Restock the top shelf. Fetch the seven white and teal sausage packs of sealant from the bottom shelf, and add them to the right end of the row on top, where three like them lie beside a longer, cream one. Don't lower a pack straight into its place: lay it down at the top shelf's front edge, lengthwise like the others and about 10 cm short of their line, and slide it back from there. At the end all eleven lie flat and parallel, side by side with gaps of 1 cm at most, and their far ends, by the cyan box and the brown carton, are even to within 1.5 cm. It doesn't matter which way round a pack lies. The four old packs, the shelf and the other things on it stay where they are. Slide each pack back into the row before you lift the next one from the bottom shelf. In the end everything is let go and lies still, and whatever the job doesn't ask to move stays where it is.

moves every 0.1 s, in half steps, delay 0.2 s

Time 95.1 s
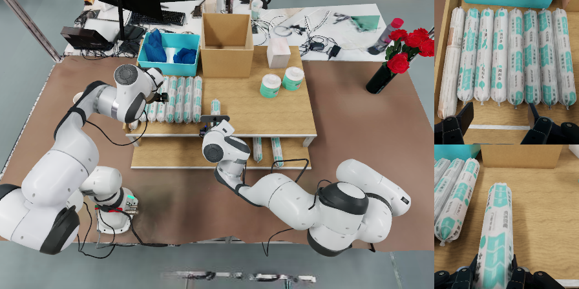C563 R499752405501570572600499499040e583673282 L433719416500592540600500500071e389650278

R477520558
R480518547
R485514532
R487514522
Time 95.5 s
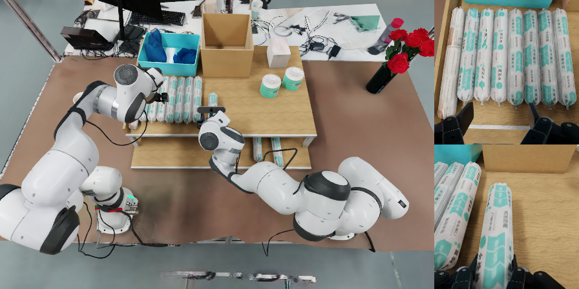C563 R496755418501570572600499499040e576677291 L433719416500592540600500500071e389650278

R490514519
R490514519
R492512518499500501490
R492506509
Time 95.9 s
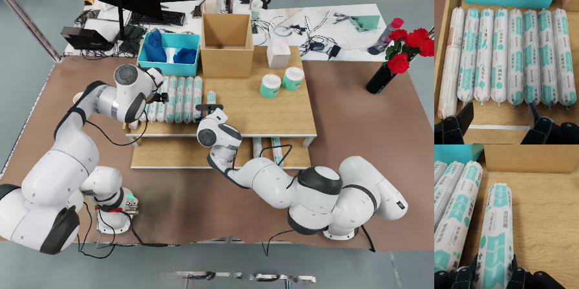C563 R494758423501570572600499499040e574679296 L433719416500592540600500500071e389650278

R494508505496498501490
R496512501
R496516504496500501490
R494514505496500501490
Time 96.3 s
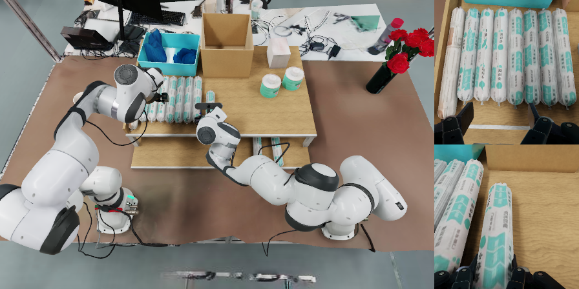C563 R493760425501571571600499500040e572680298 L433719416500592540600500500071e389650278

R496512504
R499508501
R500504497
hold
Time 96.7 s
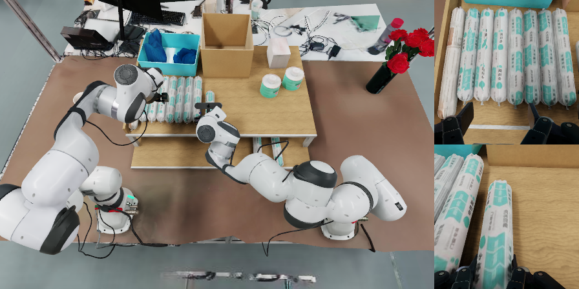C563 R492762426501572570600499500040e572680300 L433719416500592540600500500071e389650278

hold
R501502516487500501490
R500500533476500500490
R498500561466500501490
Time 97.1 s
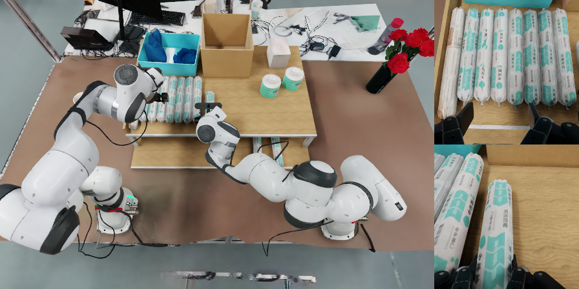C563 R492762426500573569600500500040e572680303 L433719416500592540600500500071e389650278

R496502576465500499490
R489508563473500500490
R487508549482500500490
R486506542487500501490
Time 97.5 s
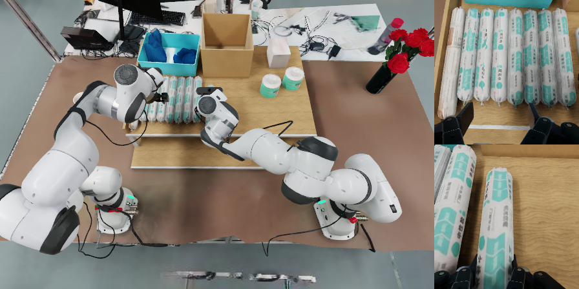C563 R493762438501586551600500499040e573675319 L433719416500592540600500500071e389650278

R490506543486500499490
R493500541489500499490
R494502529493500501490
R492502509499500501514
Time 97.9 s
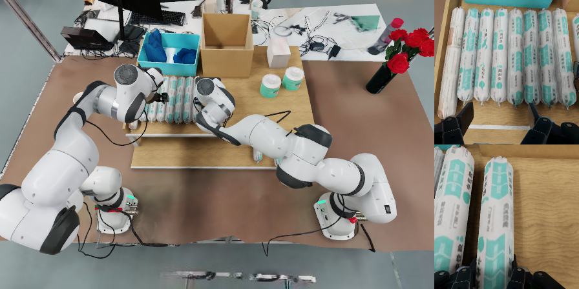C563 R492763447501591542600499500039e572679332 L433719416500592540600500500071e389650278

R494502500500500500512
R498494507501500516512
R502490511500500533507
R505488514499500544500
